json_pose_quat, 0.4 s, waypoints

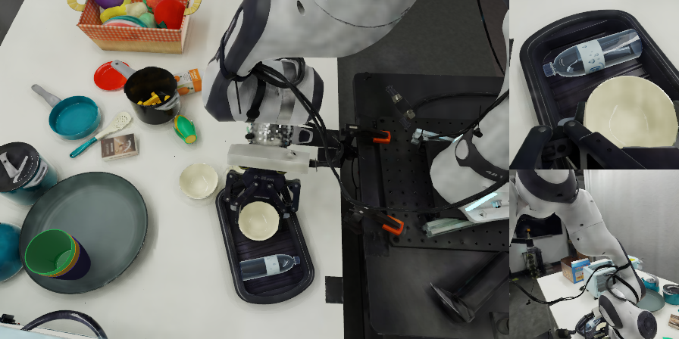R 404 114 35, 6 72 -69, 100 -9 0, 81. Camera 394 343 741, 3 -44 -90, -100 -7 0
{"arm": {"position": [0.404, 0.114, 0.035], "rotation": [0.267, -0.680, -0.619, -0.290], "gripper": 0.081}}

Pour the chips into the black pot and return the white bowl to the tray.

{"arm": {"position": [0.404, 0.114, 0.037], "rotation": [0.262, -0.681, -0.621, -0.286], "gripper": 0.088}}
